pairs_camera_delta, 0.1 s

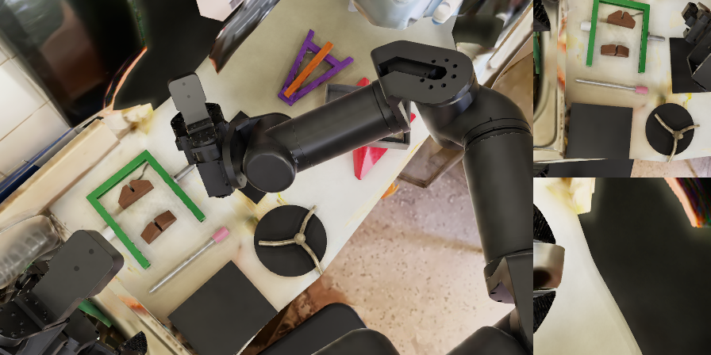R -135 -118 1039, -23 -41 88, 93 -36 8, 40. L -197 161 687, 19 3 98, 74 65 -16, 105. Camera 1040, 0 -31 -95

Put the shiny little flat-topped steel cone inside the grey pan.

R: position x=+4 y=+11 z=-19 rotation rx=+0.0 ry=+2.8 rz=+8.6 grip=-40 | L: rotation rx=-0.1 ry=-0.1 rz=+0.0
